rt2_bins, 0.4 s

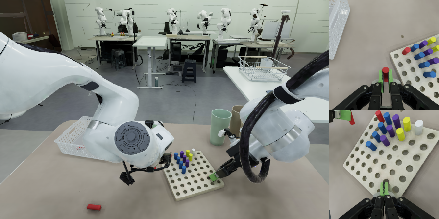R 399 -169 31, 4 65 -76, 79 -49 -38, 0. L 424 49 66, 62 -5 -78, 0 -100 7, 12. Camera -87 -11 565, 88 4 -48, 5 -100 1

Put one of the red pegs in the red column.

0 128 128 128 128 128 128 254 140 91 126 137 63 85 255
